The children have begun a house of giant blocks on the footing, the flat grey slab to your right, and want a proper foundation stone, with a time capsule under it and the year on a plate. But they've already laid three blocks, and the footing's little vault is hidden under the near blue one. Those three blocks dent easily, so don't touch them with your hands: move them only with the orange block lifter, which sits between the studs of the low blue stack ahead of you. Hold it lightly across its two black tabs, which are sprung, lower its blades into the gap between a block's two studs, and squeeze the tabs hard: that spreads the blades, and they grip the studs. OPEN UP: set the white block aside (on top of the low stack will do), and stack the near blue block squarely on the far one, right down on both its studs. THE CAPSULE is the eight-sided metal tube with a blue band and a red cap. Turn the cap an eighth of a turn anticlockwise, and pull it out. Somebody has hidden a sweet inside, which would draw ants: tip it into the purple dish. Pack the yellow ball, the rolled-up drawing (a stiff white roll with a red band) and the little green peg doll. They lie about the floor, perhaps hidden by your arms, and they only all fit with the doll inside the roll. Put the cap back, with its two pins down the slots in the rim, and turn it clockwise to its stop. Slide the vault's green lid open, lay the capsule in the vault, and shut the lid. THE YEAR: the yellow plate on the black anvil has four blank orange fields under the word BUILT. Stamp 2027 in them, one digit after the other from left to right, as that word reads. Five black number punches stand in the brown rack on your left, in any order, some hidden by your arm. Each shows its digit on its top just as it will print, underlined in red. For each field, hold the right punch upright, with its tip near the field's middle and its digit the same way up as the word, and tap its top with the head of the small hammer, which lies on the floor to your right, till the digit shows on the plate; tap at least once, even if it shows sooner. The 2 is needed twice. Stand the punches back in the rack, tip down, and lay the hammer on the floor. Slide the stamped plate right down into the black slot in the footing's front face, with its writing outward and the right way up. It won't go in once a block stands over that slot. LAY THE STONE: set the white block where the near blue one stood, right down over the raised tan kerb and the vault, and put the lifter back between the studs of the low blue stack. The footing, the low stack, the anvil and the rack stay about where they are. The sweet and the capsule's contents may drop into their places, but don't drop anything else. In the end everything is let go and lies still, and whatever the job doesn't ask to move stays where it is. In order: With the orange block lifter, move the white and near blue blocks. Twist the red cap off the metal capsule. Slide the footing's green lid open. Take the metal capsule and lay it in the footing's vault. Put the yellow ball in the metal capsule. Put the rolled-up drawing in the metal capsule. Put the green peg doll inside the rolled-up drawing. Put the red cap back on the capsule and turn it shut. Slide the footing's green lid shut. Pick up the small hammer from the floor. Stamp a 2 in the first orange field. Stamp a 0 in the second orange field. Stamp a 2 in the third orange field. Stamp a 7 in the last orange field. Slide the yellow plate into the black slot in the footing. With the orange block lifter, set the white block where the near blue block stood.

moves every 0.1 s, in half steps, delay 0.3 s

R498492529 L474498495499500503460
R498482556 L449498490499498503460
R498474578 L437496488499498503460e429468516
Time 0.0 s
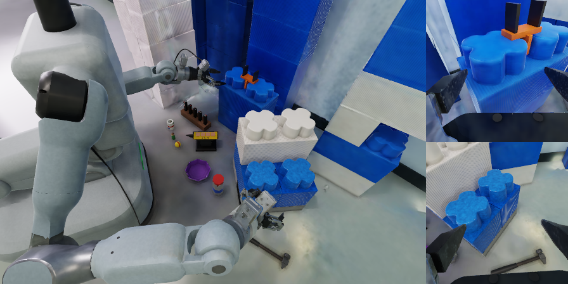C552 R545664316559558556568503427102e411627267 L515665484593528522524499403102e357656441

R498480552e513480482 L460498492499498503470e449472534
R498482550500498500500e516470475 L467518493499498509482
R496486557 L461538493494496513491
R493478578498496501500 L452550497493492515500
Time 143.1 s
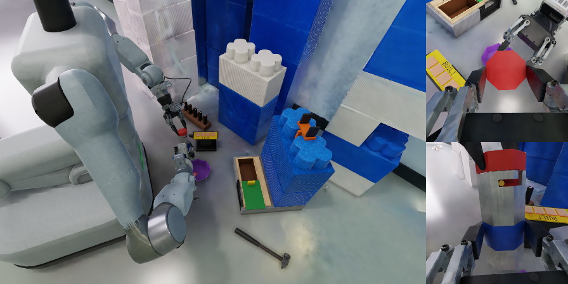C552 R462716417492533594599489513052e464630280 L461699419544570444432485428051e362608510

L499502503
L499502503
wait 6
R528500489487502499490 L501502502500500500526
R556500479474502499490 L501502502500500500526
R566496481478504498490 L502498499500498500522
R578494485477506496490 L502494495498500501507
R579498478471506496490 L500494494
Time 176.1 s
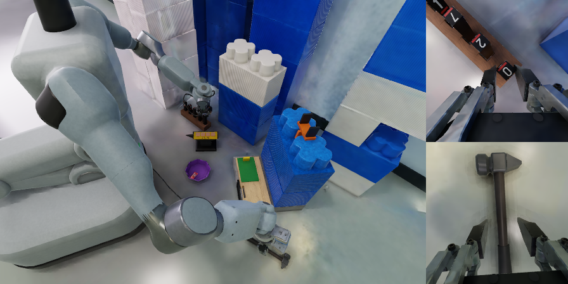C552 R557752297522597486445500417044e480616282 L486733481500593538600499502025e415629496

R500508500
R499504498
hold
hold
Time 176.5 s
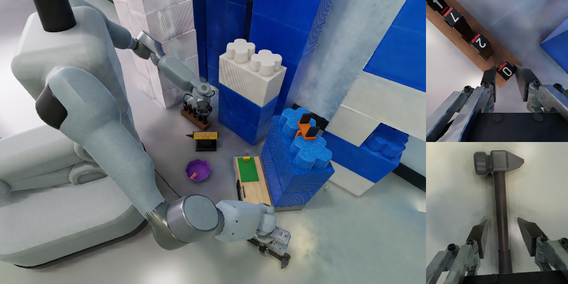C552 R557755297522597486445500417044e480618284 L486733481500593538600499502025e415629496

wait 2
R501502502 L500500500498500501517
R501504504 L501500502498500501517
R501502504501498502460 L503498503500500500515
R501500502501498502460 L507496497501500497505
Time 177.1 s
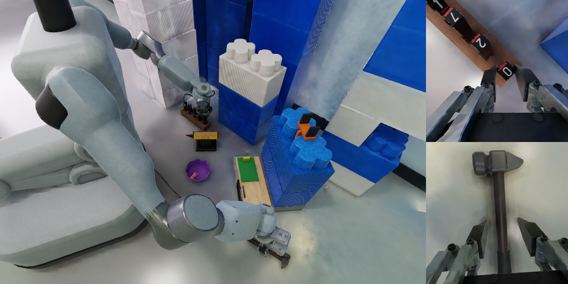C552 R557755296522597486445500417044e480618284 L486733481500593538600500502025e415629496

R502500499500500500467 L507496497
R502500499500500500486 L509496496
R502500499500500500487 L509498495
R502500499499500498486 L507498495
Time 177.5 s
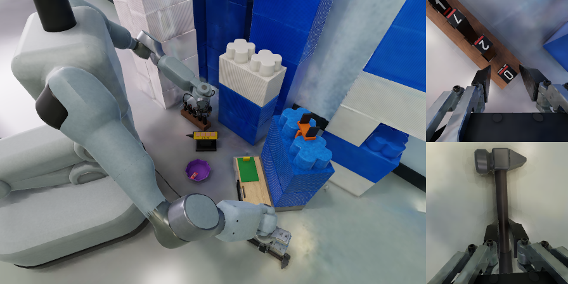C552 R557756297521597486446500416014e481619285 L485734481499593538600500503041e415629496

R502462499 L508462482
R500424500 L508426469501504497500
R505408507499498496490 L509438473506516493500
R505414519500494494490 L501472487512524491500
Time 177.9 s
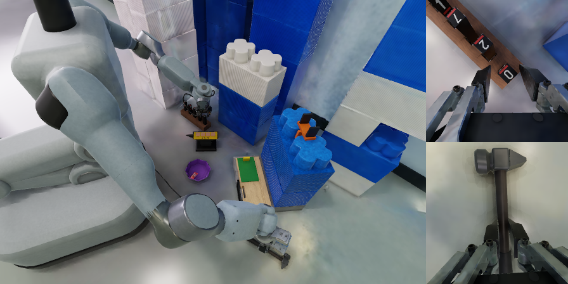C552 R557755297521597486446499416014e480617284 L484733481498593538600501503041e415628497

R499450524500494496490 L491496493509518496500
R493460526496490491490e480486476 L490502495510520494500
R484456530491484486490e476484471 L490504502514528492500
R470460546489478483490 L478510498515532494500
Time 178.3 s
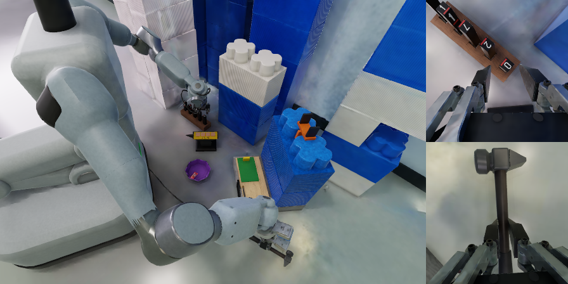C552 R556740297523596485447499415014e478609275 L483724478504590543600498494041e414625499

R465468554488474481490 L481510496516532492500e465514503
R456476558488474481490 L481510496516532492500e457518499
R454478554486474480490 L476512494515530494500
R456476553486472480490 L480510497517530494500
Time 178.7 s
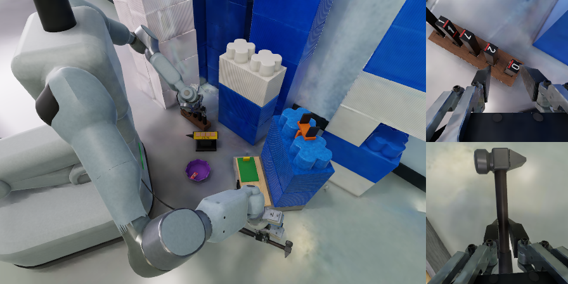C552 R553732302536591481458497409014e474606270 L481725480517585550597495475041e411624501

R455478556487472482490 L480510497517532494500
R458476552486474480490 L478512498515532494500e444516500
R461478554486474480490 L478512500516532492500e435518497
R461480555487472482490e490526506 L474514499514530492500
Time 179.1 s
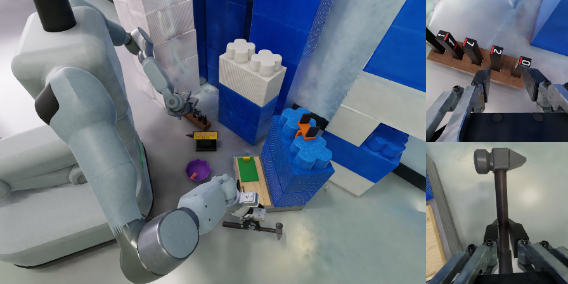C552 R545727312553582480476492403014e472606269 L477727481533576556589496454041e404626502

R465478554484474480490e488528507 L476514499515530494500
R468478551486476480490 L487506501509518496500e462508495
R470478556488474479490 L496504495e464516490
R472478551486474480490 L507496495
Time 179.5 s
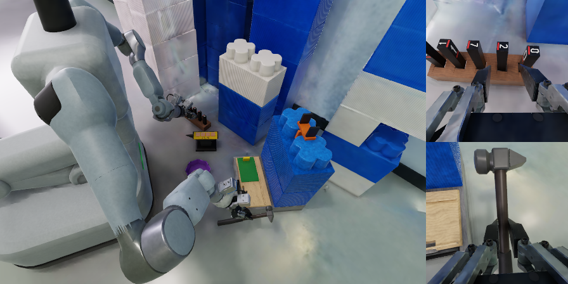C552 R539722322569570483494482402014e471609269 L473729482549567555576498435041e394628502

R472480551484474480490 L509496495
R475478552484474480490 L509496495
R477478552484474480490e482532509 L509496495e479512491
R481478550484474480490e477532507 L509494495e474514488
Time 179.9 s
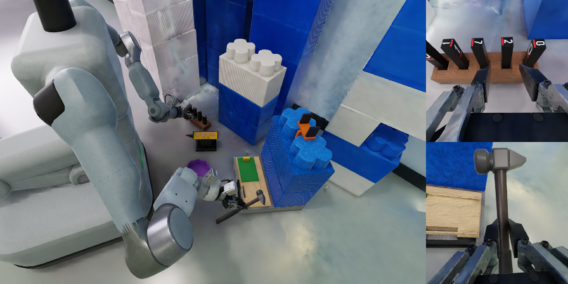C552 R533717333582557491509471405014e470615272 L470731482552566555573500431041e389629501

R481480546486476480490 L505496496
R486478548485476478490 L509496495
R487478550483474479490 L510494494
R488476552485474478490e478524504 L509496495e484510491
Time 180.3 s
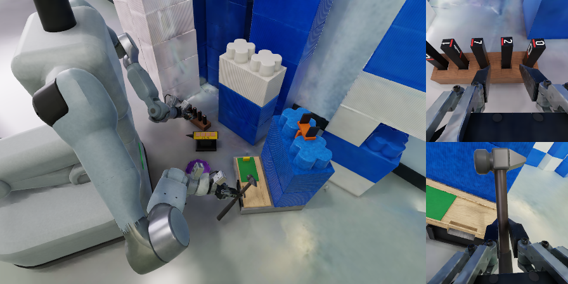C552 R529713345590544502522458412014e467621275 L470731482552566555572500431041e386631500

R490474551485474478490e472522500 L509496495e481512490
R490478547485476478490 L506496493
R493476550485476478490 L510494494
R494476552483476479490 L510494494
